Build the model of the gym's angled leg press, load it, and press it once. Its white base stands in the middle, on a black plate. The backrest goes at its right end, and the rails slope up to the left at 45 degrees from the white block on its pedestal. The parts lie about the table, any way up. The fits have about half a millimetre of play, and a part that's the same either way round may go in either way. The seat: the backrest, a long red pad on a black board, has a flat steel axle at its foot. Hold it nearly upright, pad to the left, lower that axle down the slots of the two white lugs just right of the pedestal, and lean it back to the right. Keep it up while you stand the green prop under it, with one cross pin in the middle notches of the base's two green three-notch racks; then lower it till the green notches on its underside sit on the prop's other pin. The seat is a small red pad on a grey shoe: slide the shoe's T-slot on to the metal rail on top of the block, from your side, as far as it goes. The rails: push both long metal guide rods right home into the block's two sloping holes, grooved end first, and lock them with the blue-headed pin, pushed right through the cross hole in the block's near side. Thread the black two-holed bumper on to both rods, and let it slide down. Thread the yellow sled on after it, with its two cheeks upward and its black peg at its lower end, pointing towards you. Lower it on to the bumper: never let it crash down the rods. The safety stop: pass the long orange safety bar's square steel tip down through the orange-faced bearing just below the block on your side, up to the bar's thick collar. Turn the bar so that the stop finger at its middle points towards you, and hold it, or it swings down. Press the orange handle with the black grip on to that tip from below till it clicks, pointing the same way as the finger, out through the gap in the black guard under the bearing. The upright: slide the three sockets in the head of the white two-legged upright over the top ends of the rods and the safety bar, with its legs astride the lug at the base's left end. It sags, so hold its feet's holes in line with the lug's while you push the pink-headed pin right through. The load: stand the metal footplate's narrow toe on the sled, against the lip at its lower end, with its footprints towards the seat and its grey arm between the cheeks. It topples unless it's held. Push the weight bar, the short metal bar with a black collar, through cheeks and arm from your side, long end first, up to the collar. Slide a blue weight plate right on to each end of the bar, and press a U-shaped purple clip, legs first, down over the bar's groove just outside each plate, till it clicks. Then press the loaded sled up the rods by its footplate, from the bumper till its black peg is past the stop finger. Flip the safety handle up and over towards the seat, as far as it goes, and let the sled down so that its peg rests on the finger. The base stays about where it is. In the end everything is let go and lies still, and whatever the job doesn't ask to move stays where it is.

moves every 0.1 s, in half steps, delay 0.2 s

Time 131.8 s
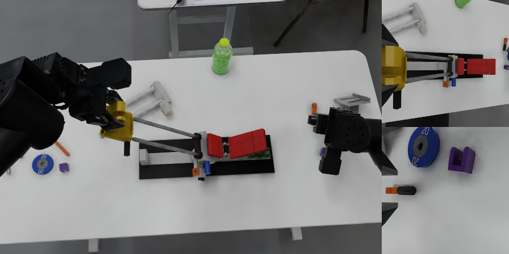C569 R602767362506586550401499513037e616678265 L466697337543590502504500400044e401654264

hold
L506504500
L510510500
L510510500
L508512502
L510510504
L512512505
L512514503
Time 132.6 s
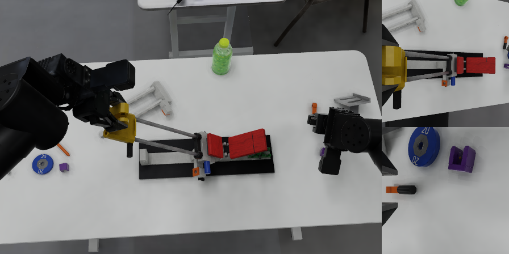C569 R602767362506586550401499513037e616678265 L467698336543590501504499400044e401655264

L508510502
L504504502
L502502502
hold
hold
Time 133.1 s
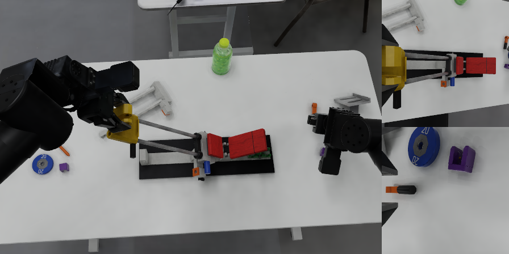C569 R602767362506586550401499513037e616678265 L469700336543590501504499400043e402656265

hold
hold
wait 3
L514514503
L528528503
L538538500
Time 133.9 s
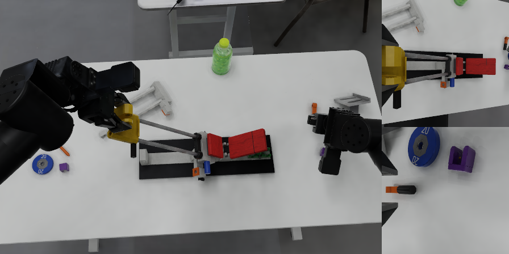C569 R602767362506586550401499513037e616678265 L469701337543590502504500400043e403656265

L536538500
L536538500
L536538502
L536538502
L536538502
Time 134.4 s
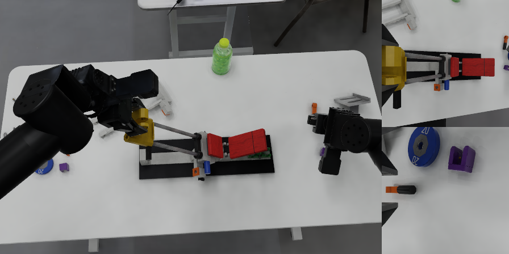C569 R602767362506586550401499513037e616678265 L477708337544590502504500400043e406660268

L536538502
L536540502
L536540502
L536538500
L536538500
